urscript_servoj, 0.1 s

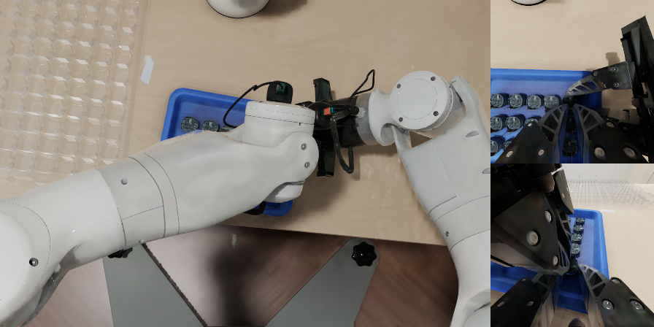R joints -37 -72 29 -34 17 -11 70, 496 -38 17, -5 76 -65, 100 7 0, 25. L joints 13 -80 16 -70 -145 23 58, 486 -30 34, 26 -4 -97, -10 -99 2, 8. Camera 296 19 869, 18 -1 -98, 5 -100 2
servoj([-0.6540, -1.2483, 0.5098, -0.5882, 0.3048, -0.1988, 1.2210]) # right
rq_move(178) # right
servoj([0.2208, -1.3958, 0.2720, -1.2272, -2.5363, 0.3940, 1.0084]) # left
rq_move(231) # left

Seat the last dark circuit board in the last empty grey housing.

rq_move(191) # right
servoj([0.2202, -1.3957, 0.2726, -1.2271, -2.5370, 0.3944, 1.0073]) # left
rq_move(185) # left
